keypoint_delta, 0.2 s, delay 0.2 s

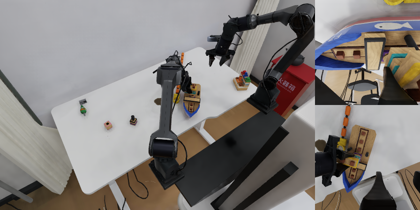R 303 656 834, -9 99 7, 99 8 12, 51. L 184 815 800, 49 87 -8, 18 -1 98, 31. Camera 932, 0 77 64, 100 0 0

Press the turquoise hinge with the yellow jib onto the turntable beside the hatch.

R500500500495500500504500501 L500508500495500470506499531
